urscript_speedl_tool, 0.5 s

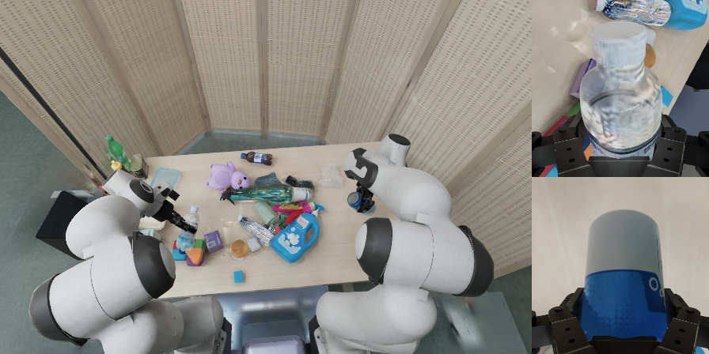R 348 975 526, -15 98 -14, -5 -15 -99, 62. L -301 972 424, 57 81 -15, 59 -53 -61, 55. Camera 1151, -1 83 55, 100 2 0

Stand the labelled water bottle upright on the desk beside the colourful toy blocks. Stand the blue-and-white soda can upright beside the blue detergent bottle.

speedl(in_tool([-0.035, 0.125, 0.019, -0.06, -0.55, -0.28]), a=5) # right
rq_move(189) # right
speedl(in_tool([-0.076, 0.060, -0.013, -0.17, 0.30, 0.64]), a=5) # left
rq_move(209) # left
